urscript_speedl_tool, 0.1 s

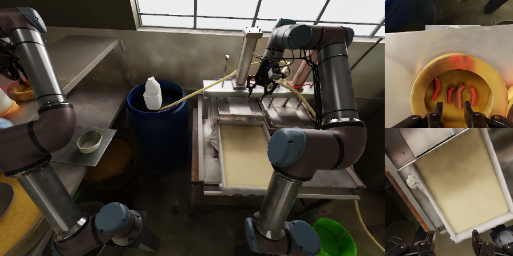R 324 465 631, -15 95 -27, 87 0 -50, 55. L -781 407 659, -18 98 6, -12 4 -99, 33. Camera 934, 1 74 67, 100 -2 0

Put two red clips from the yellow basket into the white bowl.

speedl(in_tool([0.000, 0.000, 0.000, 0.00, 0.00, 0.00]), a=5) # right
rq_move(94) # right
speedl(in_tool([-0.002, -0.003, 0.095, -0.04, 0.03, 0.01]), a=5) # left
rq_move(162) # left
